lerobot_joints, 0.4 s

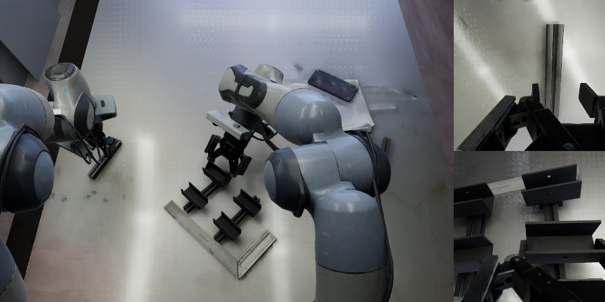R joints 9 51 6 -82 29 94 49, 505 -17 42, -66 41 -63, 65 73 -20, 76. L joints -3 21 7 -125 -5 146 32, 558 334 64, 0 0 -100, 41 91 0, 50. Camera -59 -81 1105, 52 3 -85, 6 -100 0
{"right_j1.pos": 9.2, "right_j2.pos": 50.9, "right_j3.pos": 5.9, "right_j4.pos": -82.5, "right_j5.pos": 29.3, "right_j6.pos": 94.0, "right_j7.pos": 48.7, "right_grip.pos": 87, "left_j1.pos": -2.9, "left_j2.pos": 20.6, "left_j3.pos": 7.1, "left_j4.pos": -125.1, "left_j5.pos": -5.3, "left_j6.pos": 145.9, "left_j7.pos": 32.5, "left_grip.pos": 57}

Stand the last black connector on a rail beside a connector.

{"right_j1.pos": 7.1, "right_j2.pos": 47.1, "right_j3.pos": 7.7, "right_j4.pos": -90.5, "right_j5.pos": 32.3, "right_j6.pos": 101.5, "right_j7.pos": 38.8, "right_grip.pos": 42, "left_j1.pos": -2.9, "left_j2.pos": 20.6, "left_j3.pos": 7.1, "left_j4.pos": -125.1, "left_j5.pos": -5.3, "left_j6.pos": 145.9, "left_j7.pos": 32.5, "left_grip.pos": 56}
